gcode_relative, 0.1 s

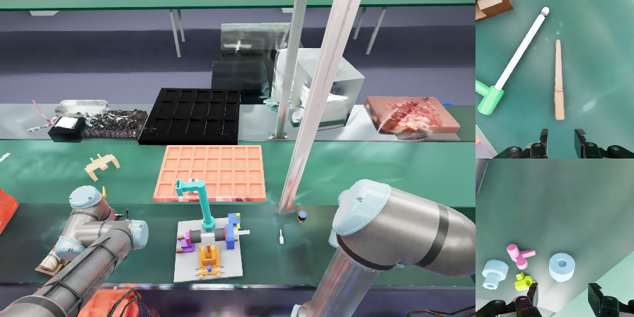R 486 -524 67, 25 -65 -72, 93 38 -2, 61. L 327 463 63, 0 -2 -100, 85 -53 1, 34. Camera -59 10 974, 68 4 -73, 5 -100 0

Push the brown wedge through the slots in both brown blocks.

T1 G91 G1 X0.4 Y-0.7 Z-0.3 A0.0 B-0.1 C-0.2 S60.4
T2 G91 G1 X0.1 Y0.3 Z0.1 A0.0 B0.0 C0.2 S33.4
